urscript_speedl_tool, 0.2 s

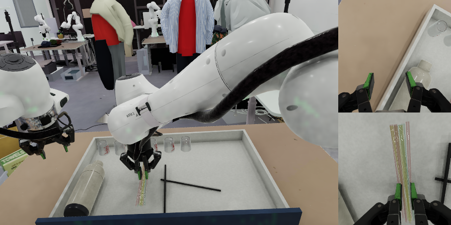R -119 515 579, -1 100 0, 100 1 -1, 13. L -383 398 570, -20 91 37, 88 0 48, 55. Camera 556, -3 45 89, 100 7 0

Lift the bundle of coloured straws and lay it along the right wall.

speedl(in_tool([0.002, -0.022, -0.041, -0.03, 0.01, 0.00]), a=5) # right
rq_move(98) # right
speedl(in_tool([0.000, 0.000, 0.000, 0.00, 0.00, 0.00]), a=5) # left
rq_move(84) # left
